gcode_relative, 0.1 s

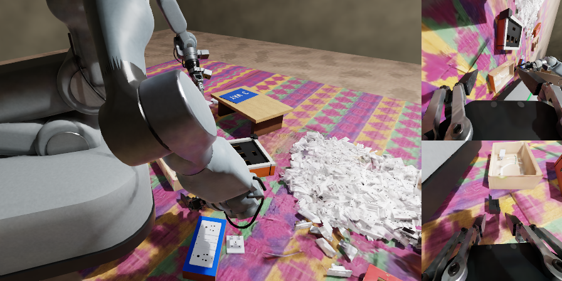R 164 -145 32, -18 70 -69, 97 25 0, 45. L 337 333 170, 1 -71 -70, -1 -70 71, 85. Camera -5 -793 663, 28 81 -51, 95 -32 0

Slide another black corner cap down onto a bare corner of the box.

T1 G91 G1 X-0.8 Y0.7 Z-0.9 A0.0 B0.0 C0.0 S45.7
